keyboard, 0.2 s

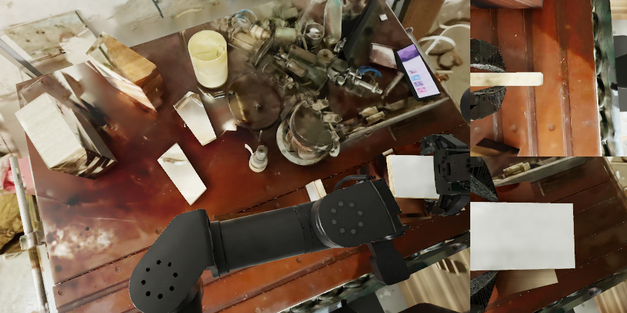R 407 582 103, 18 98 11, -3 12 -99, 94. L 242 692 12, 4 100 -7, -95 1 -31, 19. Camera 765, 0 97 25, 100 0 0

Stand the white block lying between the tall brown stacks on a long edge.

R> f1 w5 k2 L> a1 w1 z14
